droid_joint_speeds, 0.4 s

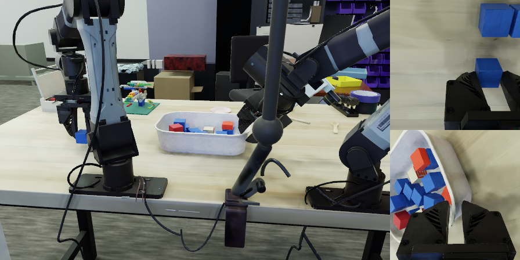R joints 64 59 27 -20 24 94, 193 -28 58, 62 32 -72, -40 -66 -64, 17. L joints 40 94 62 -60 0 40, 209 423 38, -2 -1 -100, 0 -100 1, 30. Camera -547 22 349, 93 10 -36, 11 -99 0

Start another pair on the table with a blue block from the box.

[0.00, 0.00, 0.00, 0.00, 0.00, 0.00, 0.83, 0.00, 0.02, -0.04, 0.06, 0.00, 0.00, 0.81]
